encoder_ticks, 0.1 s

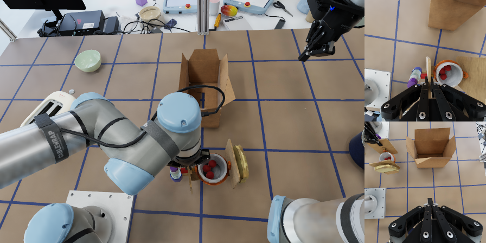R joints 75 -94 98 -91 -75 -104, 486 -301 312, 1 26 -97, 100 -3 0, 0. L joints -130 -77 -129 -64 91 -50, 190 40 166, 0 1 -100, 17 -99 -1, 7. Camera 1 -2 775, 49 10 -87, 6 -100 -8
2897,976,3166,1010,1193,859,0,564,1172,585,1319,3078,1478,7

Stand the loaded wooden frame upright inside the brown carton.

2897,976,3166,1010,1193,859,0,565,1176,588,1314,3078,1479,0
